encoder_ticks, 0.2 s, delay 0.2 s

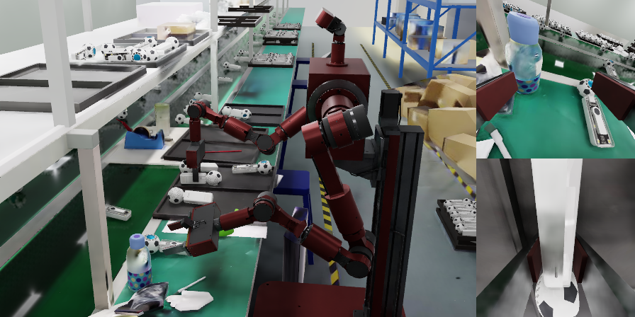R joints 142 -106 -68 -65 -29 111 -13, 541 -265 41, 0 0 -100, 0 -100 0, 27. L joints -67 -96 106 -141 20 51 -23, 461 421 130, 93 0 -37, 11 -96 27, 92. Camera 73 1705 861, 14 -93 -34, -99 -15 0
3664,846,1278,1307,1717,3313,1898,27,1285,951,3252,442,2277,2631,1787,92

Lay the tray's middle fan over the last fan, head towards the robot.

3664,847,1277,1310,1718,3311,1894,43,1282,949,3253,444,2279,2631,1788,92
